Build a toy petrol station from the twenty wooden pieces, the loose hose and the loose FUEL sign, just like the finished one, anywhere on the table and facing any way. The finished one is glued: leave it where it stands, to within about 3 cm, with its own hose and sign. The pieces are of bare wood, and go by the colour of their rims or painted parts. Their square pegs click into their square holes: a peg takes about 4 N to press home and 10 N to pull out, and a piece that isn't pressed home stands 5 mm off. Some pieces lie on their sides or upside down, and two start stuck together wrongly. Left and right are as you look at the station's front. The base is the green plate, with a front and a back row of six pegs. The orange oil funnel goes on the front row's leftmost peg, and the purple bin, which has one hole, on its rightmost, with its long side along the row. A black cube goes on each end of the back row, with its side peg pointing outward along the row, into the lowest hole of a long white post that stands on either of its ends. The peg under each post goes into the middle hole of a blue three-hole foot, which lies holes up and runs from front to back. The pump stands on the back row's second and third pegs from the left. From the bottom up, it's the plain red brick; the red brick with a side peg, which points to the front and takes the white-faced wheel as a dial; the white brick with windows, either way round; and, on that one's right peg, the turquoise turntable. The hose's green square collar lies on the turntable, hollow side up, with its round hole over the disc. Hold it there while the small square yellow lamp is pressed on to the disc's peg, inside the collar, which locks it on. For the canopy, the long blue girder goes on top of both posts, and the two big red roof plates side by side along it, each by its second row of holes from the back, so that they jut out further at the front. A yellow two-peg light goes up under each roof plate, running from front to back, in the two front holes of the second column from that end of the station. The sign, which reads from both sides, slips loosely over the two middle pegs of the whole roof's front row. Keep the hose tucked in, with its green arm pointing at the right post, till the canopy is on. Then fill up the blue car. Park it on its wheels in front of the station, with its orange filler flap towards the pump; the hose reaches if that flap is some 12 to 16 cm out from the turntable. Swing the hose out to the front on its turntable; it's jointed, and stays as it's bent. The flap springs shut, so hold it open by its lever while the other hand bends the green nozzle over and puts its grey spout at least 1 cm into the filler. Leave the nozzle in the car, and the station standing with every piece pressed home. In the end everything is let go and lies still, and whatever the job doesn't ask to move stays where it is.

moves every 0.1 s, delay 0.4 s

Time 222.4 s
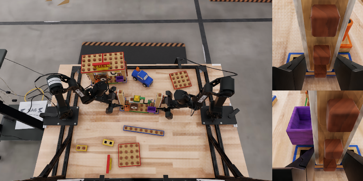C565 R532756343414550507509500600031 L476755349586550492491499400032

R499499500500500500490 L500500500
R500499500 L500500500
R500500500 L500501500500499500490
L499501501
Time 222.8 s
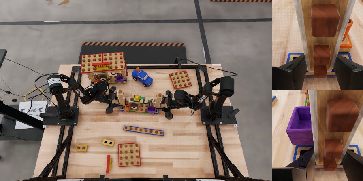C565 R532756343413550507509500600031 L476755349586550492491499400032

hold
hold
hold
hold
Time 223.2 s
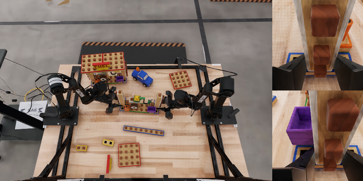C565 R532756343414550507509500600031 L476755349587550492492499400032

hold
L500500500500500500514
L500500499500500501510
L500500500500500501507
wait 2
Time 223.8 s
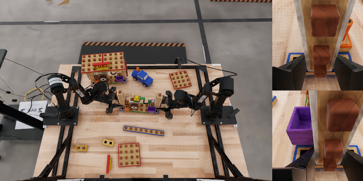C565 R532756343414550507509500600031 L476755349587549493492499400033

hold
L495497500
L489494501
L486494501
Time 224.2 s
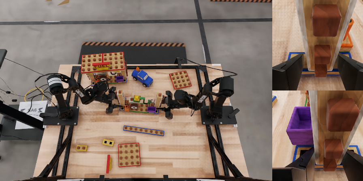C565 R532756343414550507509500600031 L476755349586550493492499400041

L486494501
L488495501
L480477497500500500515
L472459493500500500515
L467453491499500501510
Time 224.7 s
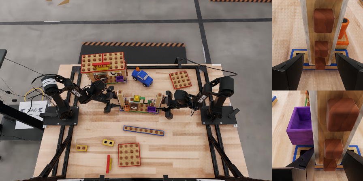C565 R532756343414550507509500600031 L472753349586550493492499400041

L467451491
L468449491
L468449491
L468449491
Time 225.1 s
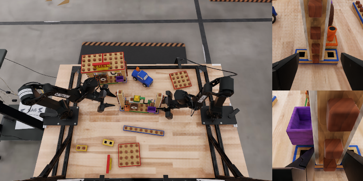C565 R532756343414550507509500600031 L462739347587549493493499400055

L467449491
L467449491500501501500
L468449490
L481469494
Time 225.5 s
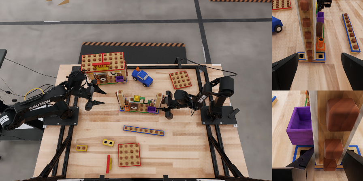C565 R532756343414550507509500600031 L451721344587549493493499400056

L493490497
hold
hold
hold
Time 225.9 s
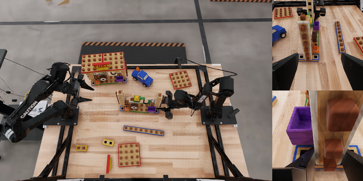C565 R532756343414550507509500600031 L438699340587548492491501400056

R500500500500500499514
R500501500500500499510
R500500500500500500507
hold
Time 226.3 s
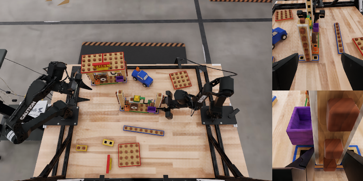C565 R532756343414550507509500600031 L438699340587549493492501400056

hold
hold
R506498499
R510494499
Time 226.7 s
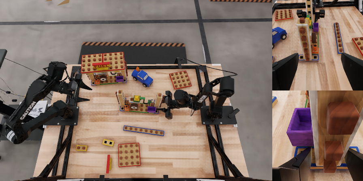C565 R532756343413549507509500600041 L438699340587549493492500400056

R513493499
R513493499
R512494499
R517486488499501495516
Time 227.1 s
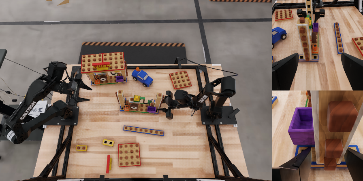C565 R534755343414550507509501600041 L438700340587549493492500400056

R522479476498501489516
R526478470498501484510
R526476471498502484500
R524472471498502486500
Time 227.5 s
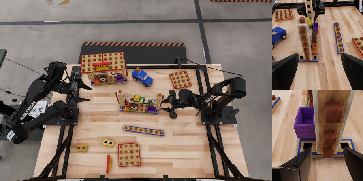C565 R538749341413549507508500600046 L438700340587549493492500400056

R525474470498502486500
R525474471498502485500
R525474471498501485500
R515484484499501492500
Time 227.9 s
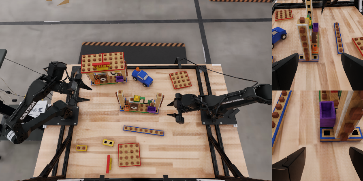C565 R550742330428569507510501599056 L438700340587549493492500400056

R505495494
R499500501
hold
hold
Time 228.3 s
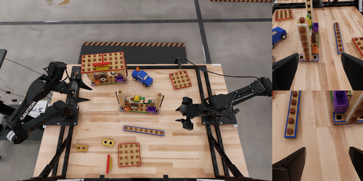C565 R559732319441581507513501599056 L438700340587549493492500400056

hold
hold
R498499499
R492498497500500499500
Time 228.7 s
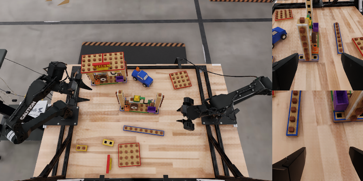C565 R559732320441580507513500599056 L438700340587549493492500400056

R484498493
R475498490499500498500
R467499488
R461503487500501498500
R456508485500501497500
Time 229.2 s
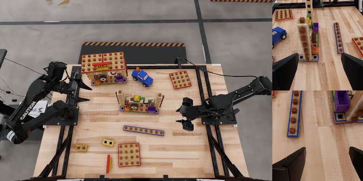C565 R556732319442581507512500599056 L438700340587549493492500400056

R454514484
R453519484499500498500
R455524484499500497500
R458527485
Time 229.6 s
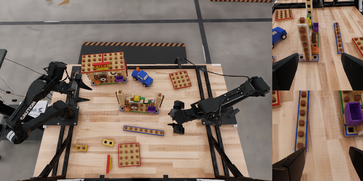C565 R541733313445583507512500599056 L438700340587549493492500400056

R464529488500501498500
R470526491500501498500
R479521493
R487513496
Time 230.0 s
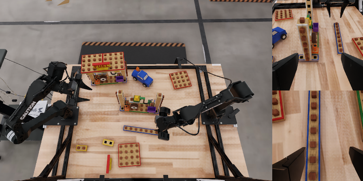C565 R523743307448585507512500599056 L438700340587549493492500400056

R495506498
hold
hold
hold
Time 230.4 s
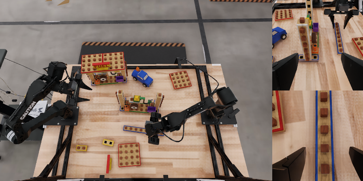C565 R515751304450586507513500599056 L438700340587549493492500400056

hold
R497505501500500499492
R493509502500500500492
R492513501500500500494
R492513501
R493513500
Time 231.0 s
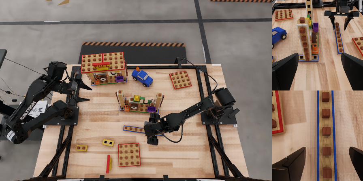C565 R514752303450586507513500599055 L438700340587549493492500400056

R492513500
R493511500
R496506500500500500470
R499501500500500500470
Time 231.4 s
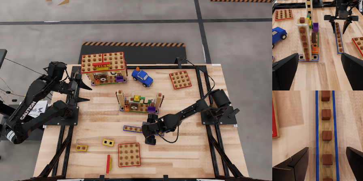C565 R511758304450586507514500599048 L438700340587549493492500400056

R500500500500500500481
R500499499500500500488
R500500499500500500488
R500500500500500500488
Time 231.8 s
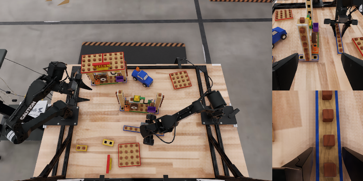C565 R509761304450586507514500599034 L438700340587549493492500400056

R500482500
R501465500
R501448500
R501441501500499500490
R501437500500498500490
R501438500
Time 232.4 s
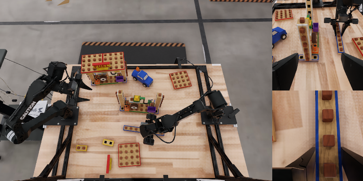C565 R509755304451587507514500599031 L438700340587549493492500400056

R501439500500498500490
R502439501
R502439501500498500490
R501438500499498501490
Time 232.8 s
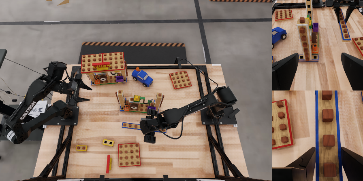C565 R509734304450587507513500599031 L438700340587549493492500400056

R501463500
R500488499
hold
hold
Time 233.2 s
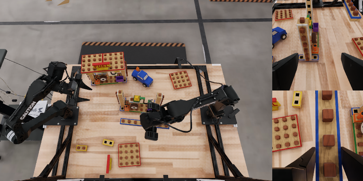C565 R509709304450587505510500599031 L438700340587549493492500400056

hold
hold
R497500509
R491500534501500499490
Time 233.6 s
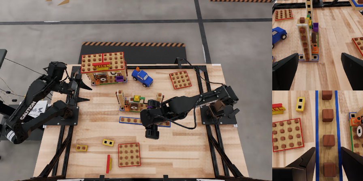C565 R509703304450587504509500600031 L438700340587549493492500400056

R485500564
R485499584
R491498589
R497497580500499501490
R501498553
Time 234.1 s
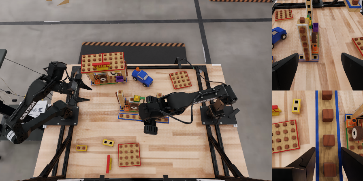C565 R506703316451587505510500600031 L438700340587549493492500400056

R501499521
R500500503
hold
hold
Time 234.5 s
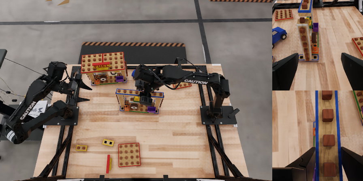C565 R503703345450587504509500600031 L438700340587549493492500400056

hold
hold
hold
R500502496
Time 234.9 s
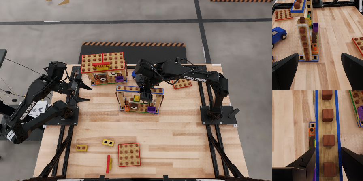C565 R503702348450587504508500600031 L438700340587549493492500400056

R499503493
R500504495
R500504498
R500505500
R499505500
R500505500
R500505500
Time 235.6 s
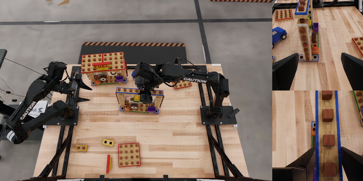C565 R503704346450587503508501600031 L438700340587549493492500400056

R500507500
R500508500
R500506500
R501507500500501498490
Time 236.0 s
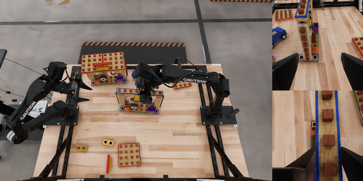C565 R503706346450587503508501600031 L438700340587549493492500400056

R501509500
R500510500
R501511500499500497490
R502510500
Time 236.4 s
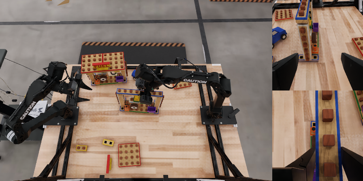C565 R503708346449586504509501600031 L438700340587549493492500400056

R501508500
R501511499
R502510499500500497490
R502510500500500497490
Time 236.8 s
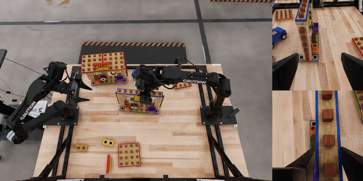C565 R503709346450586504509501600031 L438700340587549493492500400056

R501508500500500497490
R501501500500500499490
R499493500500500502490
R499496500
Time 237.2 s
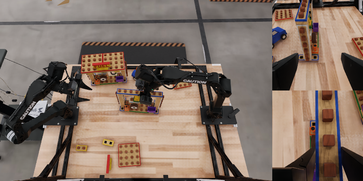C565 R503709346449586504509501600031 L438700340587549493492500400056

hold
hold
hold
hold
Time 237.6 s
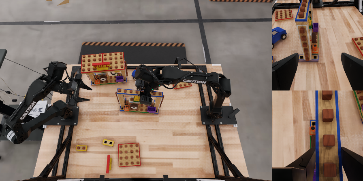C565 R503709346450586504509501600031 L438700340587549493492500400056

R500499500500500500514
R500500500500500500508
R500499500500500500505
hold
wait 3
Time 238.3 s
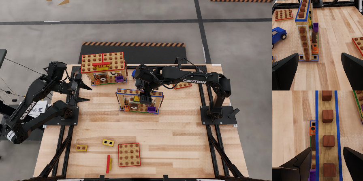C565 R503709346449586504509501600039 L438700340587549493492500400056

R508489499
R515478499
R522462505500508500518
R527452512500516500518
R518469509500512500511
R507489503500504501500
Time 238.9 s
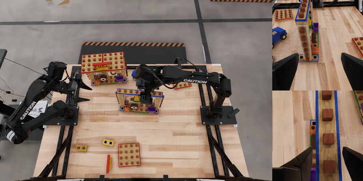C565 R506705346450586504509501600039 L438700340587549493492500400056

hold
hold
hold
hold
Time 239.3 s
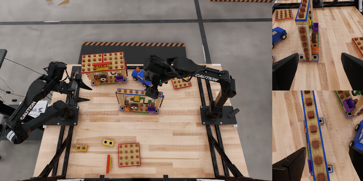C565 R513692349451586512524501597056 L438700340587549493492500400056

hold
R501501502500501500500
R503504508500504499500
R506510515500507499500
R511516523500510499500
R515522529499513499500
R520527533499516499500
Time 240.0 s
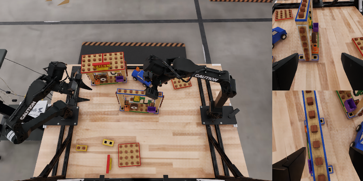C565 R513693349451586511524501597056 L438700340587549493492500400056

R526531537499518500500
R532534538500520499500
R538537537500522499500
R543540535500523499500
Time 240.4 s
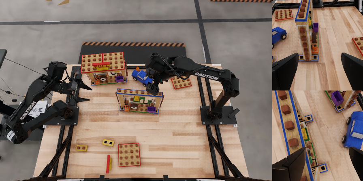C565 R519701361455587519541501591056 L438700340587549493492500400056

R547542532500523500500
R551542528500523500500
R553542523500522500500
R554541517500522500500
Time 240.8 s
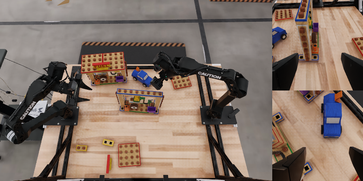C565 R531713374462587530563500578056 L438700340587549493492500400056

R553539511500521500500
R551537506500519500500
R547533503501517500500
R540528500501515500500
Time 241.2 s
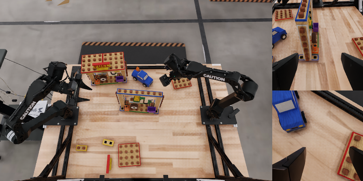C565 R554732385475587542586500551056 L438700340587549493492500400056

R533522498500512500500
R524516497500509500500
R514510498500505500500
R505504500
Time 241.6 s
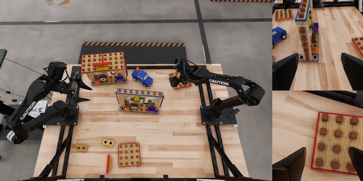C565 R571743387485587547595499531056 L438700340587549493492500400056

R502501500
hold
hold
hold
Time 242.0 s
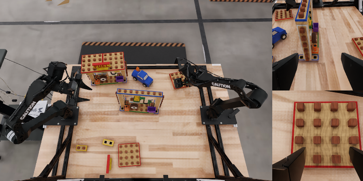C565 R579749386490587549598499520056 L438700340587549493492500400056

R499505503500500500506
R499511505500500500506
R498513507
R499513508
R499513508
R498513507
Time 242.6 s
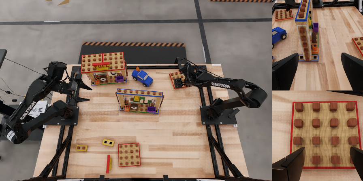C565 R579750387490587549598500520060 L438700340587549493492500400056

R499511506
R499506504500500500470
R500502501500500500470
R500501500500500500481
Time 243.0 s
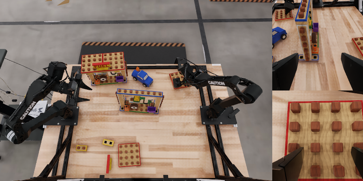C565 R578756390490586549598500520061 L438700340587549493492500400056

R500501500500500500487
R500500500500500500487
R501500500500500500487
R500483499
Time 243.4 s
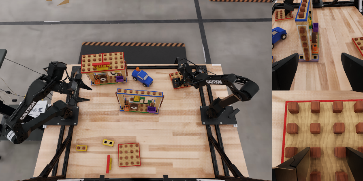C565 R578757391490586549598500520045 L438700340587549493492500400056

R501465499
R505458481
R511463461
R508479471
R503494491
